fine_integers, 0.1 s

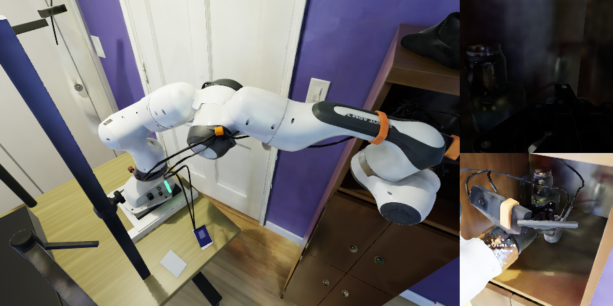R 710 552 408, -3 100 2, 100 3 -1, 5. Camera 661 -224 811, -53 52 -67, 70 71 0
70958,55246,40805,-11763,-12044,-11870,500

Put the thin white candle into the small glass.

70283,52044,40108,-11944,-12527,-11566,9
